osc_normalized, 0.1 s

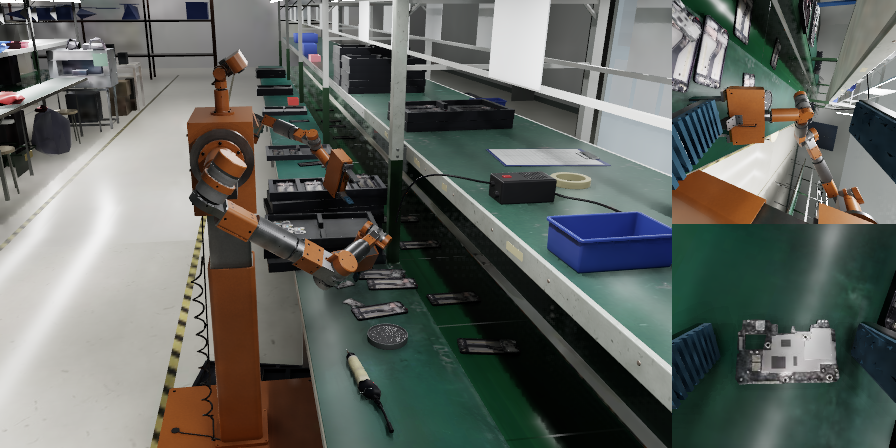R 366 119 19, -17 51 -84, 95 33 0, 87. L 422 280 288, 35 -87 -35, 17 -31 94, 87. Camera 93 -1707 899, 13 93 -34, 99 -13 0

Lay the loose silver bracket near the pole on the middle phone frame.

[0.002, 0.004, 0.006, -0.003, 0.005, 0.002, -0.08, 0.000, 0.000, 0.000, 0.000, 0.000, 0.000, -1.00]
